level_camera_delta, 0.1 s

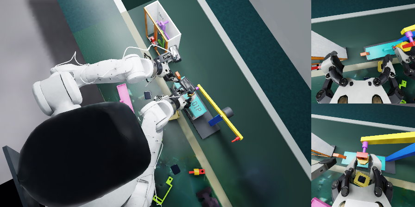R 160 1021 294, 68 50 54, 62 0 -78, 32. L 97 1007 411, 76 60 26, 32 0 -95, 120. Camera 1213, 0 97 23, 100 0 0

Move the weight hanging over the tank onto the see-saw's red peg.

R494499495500500500468
